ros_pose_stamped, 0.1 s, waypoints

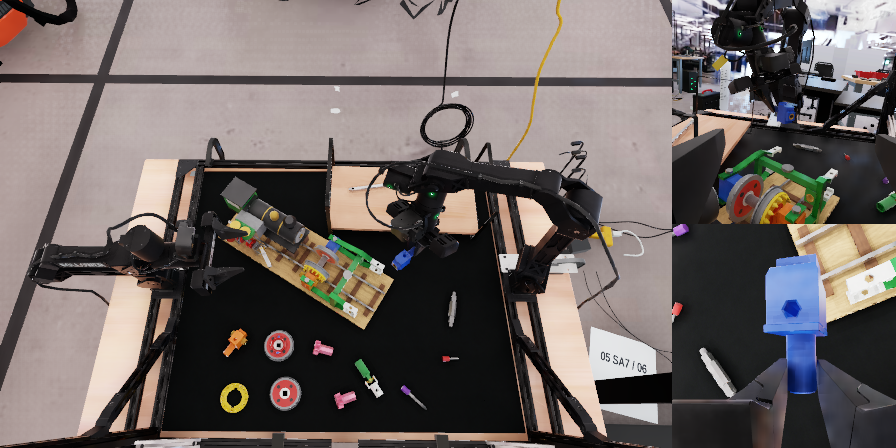R 39 -162 157, -44 14 -88, 75 60 -28, 15. L 6 222 233, 4 -99 11, -99 -3 10, 80. Camera -297 6 1043, 41 1 -91, 1 -100 -1
right_pose: {position: {x: 0.0394, y: -0.1622, z: 0.1571}, orientation: {x: -0.445, y: -0.863, z: 0.041, w: 0.237}}
right_gripper: {position: 0.0149}
left_pose: {position: {x: 0.0064, y: 0.2218, z: 0.2330}, orientation: {x: 0.502, y: -0.436, z: 0.512, w: 0.544}}
left_gripper: {position: 0.0798}

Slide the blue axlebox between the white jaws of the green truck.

right_pose: {position: {x: 0.0523, y: -0.1576, z: 0.1475}, orientation: {x: -0.432, y: -0.869, z: 0.041, w: 0.238}}
right_gripper: {position: 0.0000}
left_pose: {position: {x: 0.0064, y: 0.2218, z: 0.2329}, orientation: {x: 0.502, y: -0.436, z: 0.512, w: 0.544}}
